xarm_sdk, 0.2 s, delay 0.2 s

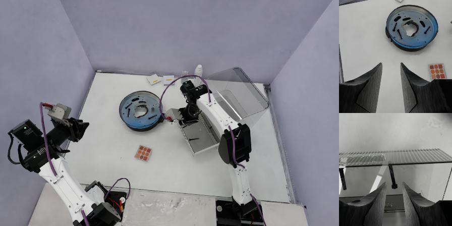R 378 -57 99, -11 31 -95, 90 43 3, 24. L 240 369 288, 91 -29 -30, -30 -95 2, 28. Camera -83 4 943, 52 4 -86, 8 -100 1
right.set_servo_cartesian([377.7, -56.7, 98.7, 177.9, -18.9, 116.5])
right.set_gripper_position(237)
left.set_servo_cartesian([240.4, 368.6, 287.5, 176.2, -72.6, -14.0])
left.set_gripper_position(277)

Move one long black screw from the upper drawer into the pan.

right.set_servo_cartesian([377.0, -56.3, 99.9, 177.1, -19.3, 117.0])
right.set_gripper_position(227)
left.set_servo_cartesian([240.4, 368.3, 287.6, 176.0, -72.5, -13.8])
left.set_gripper_position(290)
